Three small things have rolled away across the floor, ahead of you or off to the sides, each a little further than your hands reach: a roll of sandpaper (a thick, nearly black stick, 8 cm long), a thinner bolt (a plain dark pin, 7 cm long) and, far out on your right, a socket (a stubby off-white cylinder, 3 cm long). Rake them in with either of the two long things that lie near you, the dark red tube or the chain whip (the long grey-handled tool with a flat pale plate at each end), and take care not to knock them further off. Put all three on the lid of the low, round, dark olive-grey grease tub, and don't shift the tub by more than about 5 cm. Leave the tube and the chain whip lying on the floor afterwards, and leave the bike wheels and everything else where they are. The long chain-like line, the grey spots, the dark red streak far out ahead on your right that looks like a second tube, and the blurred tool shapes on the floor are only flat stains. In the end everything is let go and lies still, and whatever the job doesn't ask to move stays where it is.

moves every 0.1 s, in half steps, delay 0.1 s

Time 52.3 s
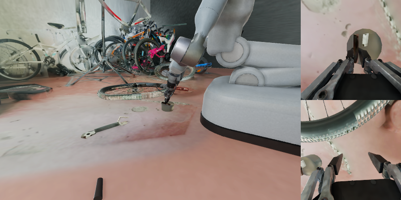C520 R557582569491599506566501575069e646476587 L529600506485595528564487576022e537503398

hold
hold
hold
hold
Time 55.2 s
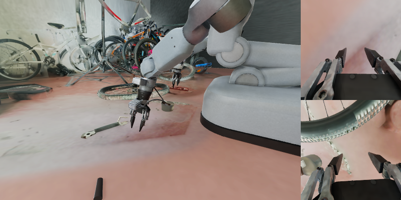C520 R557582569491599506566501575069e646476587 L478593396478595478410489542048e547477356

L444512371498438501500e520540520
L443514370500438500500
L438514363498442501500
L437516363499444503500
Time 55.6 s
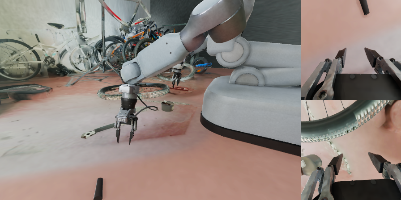C520 R557582569491599506566501575069e646476587 L467596370488595470401488502048e547483361

L444522367500454500500e464532549
L446524371500464500500e450528556
L463528401500478500500
L474528427500490500500
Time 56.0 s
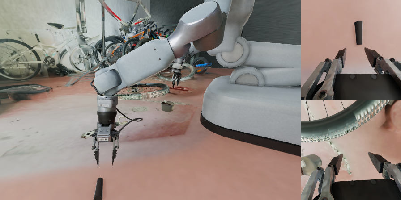C520 R557582569491599506566501575069e646476587 L456600346495595468403488479048e540487369

L492522467
L500508487
hold
hold
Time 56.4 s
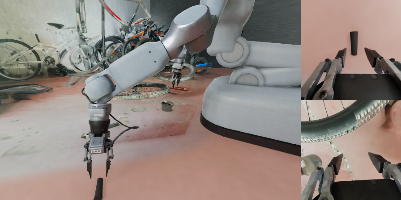C520 R557582569491599506566501575069e646476587 L455603342496595468403488477048e536488373

hold
hold
L502518495500496500500
L504534488500492500500
L508538487499492498500
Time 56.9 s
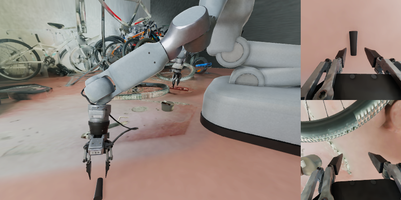C520 R557582569491599506566501575069e646476587 L455606341496595468404488475048e534488375

L505532485
L502524489
L505518490
L502508495500498500460
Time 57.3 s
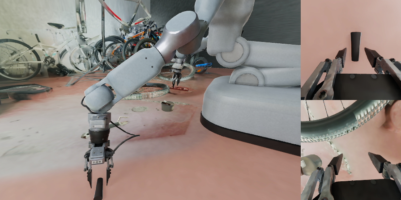C520 R557582569491599506566501575069e646476587 L455612339497595468404488474048e530489380

L501502497500498500460
L500500500500500500461
L500500500500500500480
L500500500500500500483
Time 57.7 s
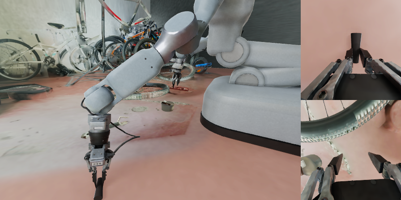C520 R557582569491599506566501575069e646476587 L455612339498595468404488473018e530489380

L500500500500500500483
L500500500500500500483
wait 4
L503478508
L505456515
L512434547501510502490
L522426579501518502490
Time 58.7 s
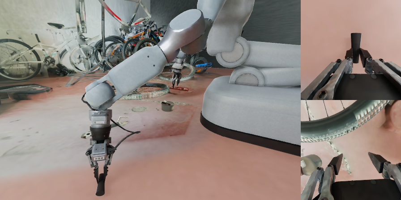C520 R557582569491599506566501575069e646476587 L458604342498595467404489473018e537488373

L535434611501532502490
L540442626503542501490
L549454631502550499490e563484456
L549460631501554502490e553488469
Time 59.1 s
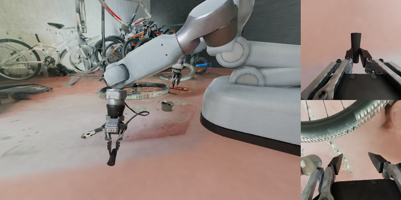C520 R557582569491599506566501575069e646476587 L466593363489594468401489500018e549483360

L552470634504556501490
L554472629502558499490
L551476620500560500490
L554480621502560499490
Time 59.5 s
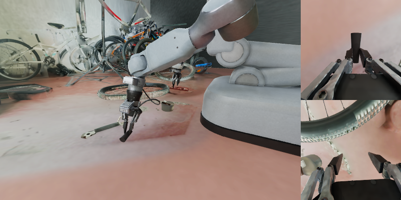C520 R557582569491599506566501575069e646476587 L476587389478595476408488538018e555480355

L553484613502560499490e509490490
L550484612500560500490e505496496
L554488610501558497490
L554490610501558497490
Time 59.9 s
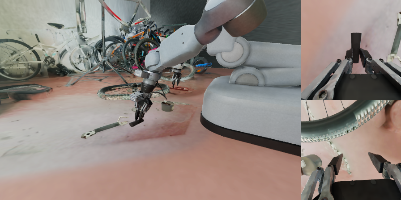C520 R557582569491599506566501575069e646476587 L486585411471595487432489573018e555478354

L546488605500558500490
L549490608502558499490
L549492608502558499490
L550492605500558500490e493522517
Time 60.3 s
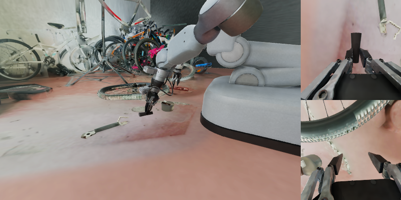C520 R557582569491599506566501575069e646476587 L495583432468595500468489594018e553479355

L552494609502558499490e496530525
L555496612502556499490
L553496613502556499490
L557496620502558499490
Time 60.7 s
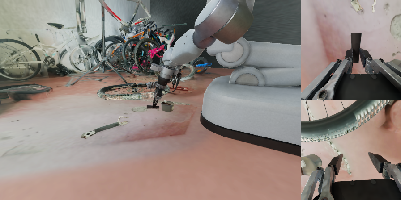C520 R557582569491599506566501575069e646476587 L506583454471595513509489599018e551485361

L558498622500556500490
L562500627502554499490
L559504625502550499490
L558506622500546500490
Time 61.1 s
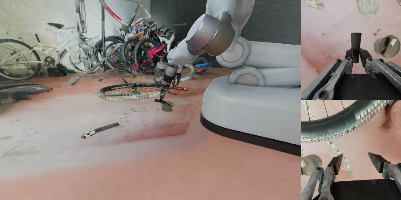C520 R557582569491599506566501575069e646476587 L519583479479595524546488588018e546494373

L561510623500540500490
L560512621501534502490e465540597
L557520613499518503490e473538603
L551524607
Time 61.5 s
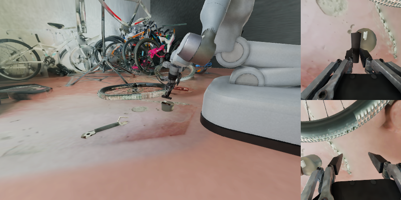C520 R557582569491599506566501575069e646476587 L531585503484595528565488575018e544503391

L543532580
L527536552
L509526518e480500528
L502510506e474492511
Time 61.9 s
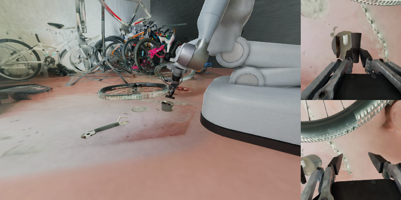C520 R557582569491599506566501575069e646476587 L539590516485595528565488575018e544508404

L491502499
L495502498
L497502497
hold
